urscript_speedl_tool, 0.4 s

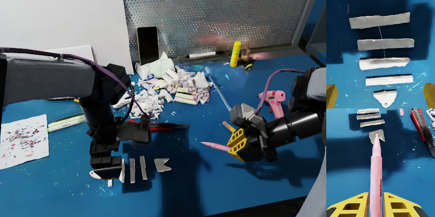R 160 488 379, -78 61 9, 10 -1 99, 11. L -119 528 384, 11 99 -3, 8 -4 -100, 87. Camera 579, 0 69 73, 100 0 0

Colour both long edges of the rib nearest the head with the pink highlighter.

speedl(in_tool([-0.001, -0.001, 0.001, 0.00, 0.00, 0.00]), a=5) # right
rq_move(255) # right
speedl(in_tool([-0.004, 0.013, 0.027, 0.02, -0.08, -0.03]), a=5) # left
rq_move(15) # left
